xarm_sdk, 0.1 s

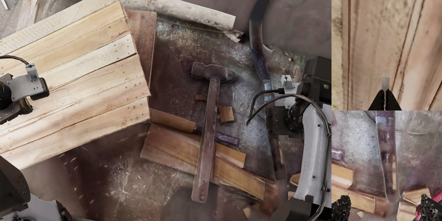R 323 -260 130, -3 1 -100, 17 -99 -1, 70. L 257 355 144, 2 -29 -96, -82 -55 15, 4. Camera 62 -19 1049, 27 5 -96, 18 -98 0
right.set_servo_cartesian([322.6, -259.9, 130.3, -179.3, 1.9, 9.7])
right.set_gripper_position(630)
left.set_servo_cartesian([257.2, 355.3, 143.6, 171.3, -14.6, -53.8])
left.set_gripper_position(39)

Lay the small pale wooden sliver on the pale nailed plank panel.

right.set_servo_cartesian([322.4, -259.9, 130.0, -179.3, 1.9, 9.7])
right.set_gripper_position(635)
left.set_servo_cartesian([261.9, 360.5, 146.5, 172.3, -15.5, -54.5])
left.set_gripper_position(0)
